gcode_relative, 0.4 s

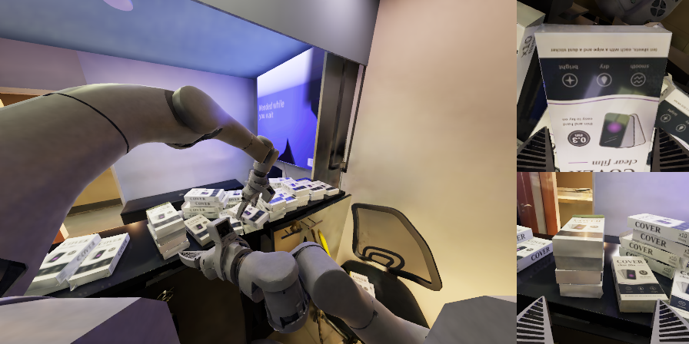R 140 216 114, 64 67 -37, 73 -69 0, 113. L 398 93 62, 21 30 -93, -81 58 0, 109. Base. Camera -237 24 481, 95 1 -31, 0 -100 -1

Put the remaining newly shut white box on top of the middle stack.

T1 G91 G1 X0.0 Y0.0 Z0.0 A0.0 B0.0 C0.0 S114.0
T2 G91 G1 X0.3 Y-0.7 Z0.1 A0.4 B-0.2 C0.0 S97.0
